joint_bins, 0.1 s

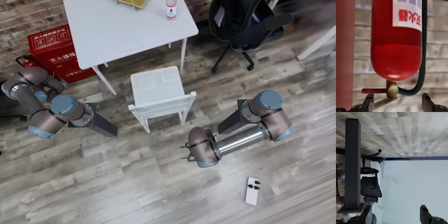R joints -160 19 95 -294 -104 1, -236 -96 430, -11 99 -1, -99 -11 0, 74. L joints -223 14 63 -253 -107 2, 480 1137 434, 86 50 -4, -50 87 0, 74. Camera -316 -6 1769, 28 0 -96, -2 -100 -1

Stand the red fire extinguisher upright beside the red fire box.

128 128 128 128 128 128 215 128 128 128 128 128 128 215
